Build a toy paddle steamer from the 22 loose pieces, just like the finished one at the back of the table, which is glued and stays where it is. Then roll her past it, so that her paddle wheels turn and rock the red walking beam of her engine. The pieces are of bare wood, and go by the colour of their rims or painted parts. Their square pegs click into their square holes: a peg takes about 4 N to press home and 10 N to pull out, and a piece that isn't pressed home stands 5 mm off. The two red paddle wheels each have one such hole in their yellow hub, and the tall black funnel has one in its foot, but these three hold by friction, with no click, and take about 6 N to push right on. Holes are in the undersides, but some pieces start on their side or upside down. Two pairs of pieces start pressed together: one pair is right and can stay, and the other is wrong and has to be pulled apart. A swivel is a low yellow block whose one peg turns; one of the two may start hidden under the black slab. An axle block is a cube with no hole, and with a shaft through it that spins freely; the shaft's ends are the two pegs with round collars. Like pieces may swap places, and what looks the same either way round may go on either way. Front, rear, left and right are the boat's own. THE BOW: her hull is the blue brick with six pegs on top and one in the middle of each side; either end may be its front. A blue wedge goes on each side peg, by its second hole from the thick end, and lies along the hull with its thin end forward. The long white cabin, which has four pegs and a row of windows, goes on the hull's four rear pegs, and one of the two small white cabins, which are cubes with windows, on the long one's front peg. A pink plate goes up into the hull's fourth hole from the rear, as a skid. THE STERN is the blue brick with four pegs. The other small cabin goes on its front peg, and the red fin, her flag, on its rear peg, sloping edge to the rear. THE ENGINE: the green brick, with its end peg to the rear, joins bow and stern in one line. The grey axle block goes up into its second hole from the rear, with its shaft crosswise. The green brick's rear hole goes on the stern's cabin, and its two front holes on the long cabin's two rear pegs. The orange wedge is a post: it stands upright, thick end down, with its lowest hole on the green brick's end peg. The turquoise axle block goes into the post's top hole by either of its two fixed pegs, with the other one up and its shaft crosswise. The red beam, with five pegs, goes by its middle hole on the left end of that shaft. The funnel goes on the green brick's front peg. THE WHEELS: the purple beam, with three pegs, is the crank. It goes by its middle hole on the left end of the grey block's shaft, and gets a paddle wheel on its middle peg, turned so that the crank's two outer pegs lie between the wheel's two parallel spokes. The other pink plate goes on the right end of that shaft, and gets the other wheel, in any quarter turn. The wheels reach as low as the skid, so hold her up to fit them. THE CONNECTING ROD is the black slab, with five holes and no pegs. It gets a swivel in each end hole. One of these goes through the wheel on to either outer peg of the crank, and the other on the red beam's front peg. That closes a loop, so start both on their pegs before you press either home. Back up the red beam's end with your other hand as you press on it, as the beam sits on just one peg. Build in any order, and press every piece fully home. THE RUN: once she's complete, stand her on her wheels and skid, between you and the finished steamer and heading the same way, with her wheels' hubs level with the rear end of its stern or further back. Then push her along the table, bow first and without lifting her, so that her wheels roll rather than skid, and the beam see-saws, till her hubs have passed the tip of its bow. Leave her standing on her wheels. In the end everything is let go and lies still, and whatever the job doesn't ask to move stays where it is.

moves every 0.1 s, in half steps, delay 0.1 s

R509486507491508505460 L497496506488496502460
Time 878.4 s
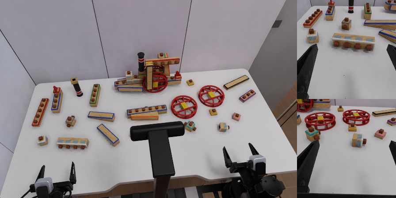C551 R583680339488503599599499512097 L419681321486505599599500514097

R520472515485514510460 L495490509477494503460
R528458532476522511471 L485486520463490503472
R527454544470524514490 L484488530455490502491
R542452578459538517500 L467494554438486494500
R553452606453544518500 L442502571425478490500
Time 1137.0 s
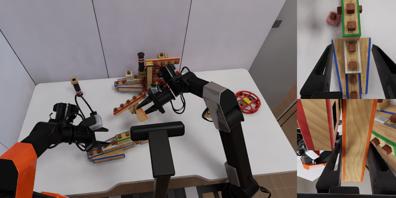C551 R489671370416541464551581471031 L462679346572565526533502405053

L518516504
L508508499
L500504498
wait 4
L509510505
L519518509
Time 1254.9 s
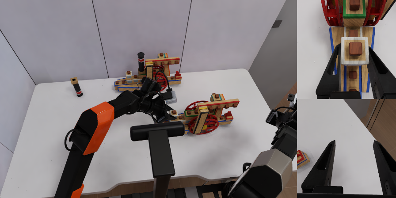C551 R624660361539554575588501453052 L529683374577563510512502401031

L503506496
L502506498
L502506498
L502506498
L502506498
L502506498
L502504498
L502504498
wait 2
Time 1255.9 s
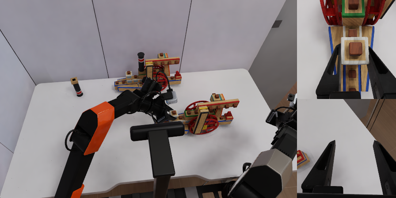C551 R624660361539554575588501453052 L529683373576564510511502401031

hold
L498496502
L498496500
L500496500
L500496500
hold
L498500502
L497504506498500498490
L496522503498500500490
L494536503496498503490
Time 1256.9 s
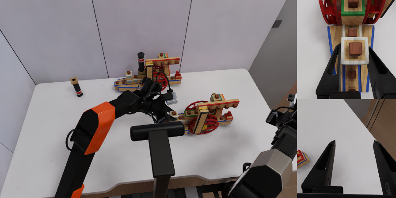C551 R624660361539554575588501453052 L529684373576564509511501401031

L496530501497498506490
L496526501495498505490
L496526501495498505490
L496526501495498505490
L496526501495498505490
L496526501495498505490
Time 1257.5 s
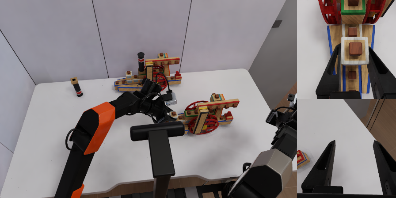C551 R624660361539554575588501453052 L529685373577563509511501401031

L496522501
L496518501
L496518499
L496518499
L496518499
L496518499
L496518499
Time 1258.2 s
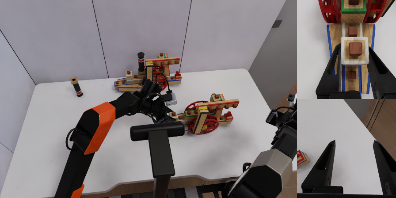C551 R624660361539554575588501453052 L529686373577564509511501401031

L496518499
L496516501
L496518499
L496518499
L500500502498500500522
L501484504501500496522
L504484503501500496518
L508468503505502491500
L508464501505502491500
L506464501507502491500
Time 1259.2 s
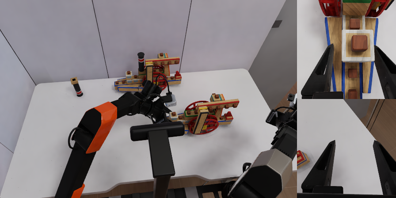C551 R624660361539554575588501453052 L528690373575566507512498401052

L486450500507502493500
L466434498505502493500
L440430510506488497500
L426432525508476499500
L404444542510454501500
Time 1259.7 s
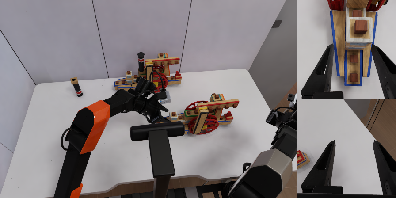C551 R624660361539554575588501453052 L520685375574567511516498401052

L386454556510436503500
L372456552512430502500
L369452547516430498500
L369456545517432496500
L369460547517434494500
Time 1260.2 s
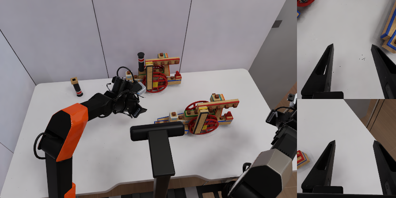C551 R624660361539554575588501453052 L490683388550571550567505426052

L370468552517436492500
L372474554517438492500
L372480556517442492500
L373486558517444492500
L370490554517444492500
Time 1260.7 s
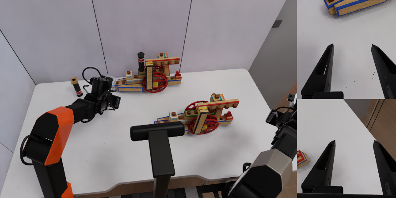C551 R624660361539554575588501453052 L458682402515563576596508474052

L368494551517446494500
L365498543517448494500
L364498537517448494500
L378500526517454496500
L392498520515462496500
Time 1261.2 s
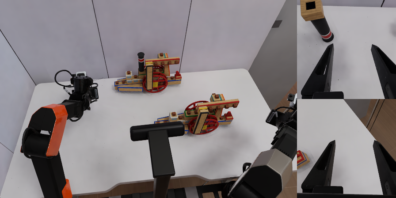C551 R624660361539554575588501453052 L425682412479553582597504522052

L432504527510480497500
L463504538508492497500
L488500529506498499500
L500494514
L503486506
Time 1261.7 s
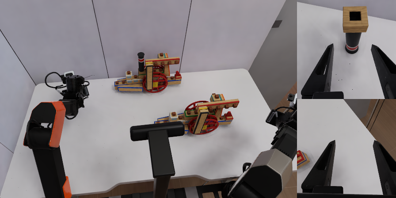C551 R624660361539554575588501453052 L412686417468551580593502536052

L505480507506502499500
L505482505506502499500
L505482505506502499500
L504484503
L502490502
